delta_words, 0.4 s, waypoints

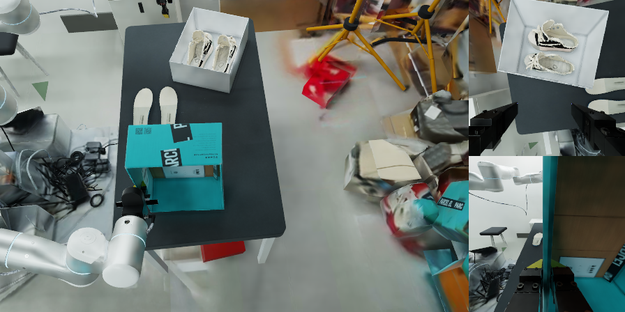R -324 1159 485, -7 44 90, 100 0 8, 7. L -290 1097 1302, 0 100 5, -8 5 -100, 84. Camera 1392, 0 89 46, 100 0 0

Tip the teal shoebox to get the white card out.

R left 15 down 5 near 9 tipaway 12 tipleft 1 close 7 L right 0 tipaway 0 open 1
